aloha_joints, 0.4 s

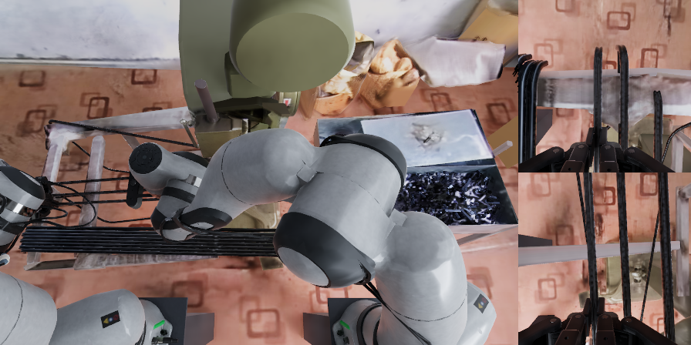R joints 40 36 17 -111 -22 149 -19, 355 232 191, 8 7 -99, 100 0 8, 10. L joints 22 13 16 -151 -24 168 -33, 336 600 191, 10 5 -99, 99 5 10, 9. Camera 55 -19 1130, 38 0 -92, 0 -100 0
[0.378, 0.223, 0.272, -2.637, -0.417, 2.936, -0.583, 0.10, 0.694, 0.623, 0.301, -1.936, -0.386, 2.597, -0.325, 0.11]

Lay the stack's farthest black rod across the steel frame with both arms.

[0.382, 0.231, 0.269, -2.625, -0.422, 2.944, -0.578, 0.00, 0.726, 0.647, 0.273, -1.902, -0.435, 2.598, -0.282, 0.00]
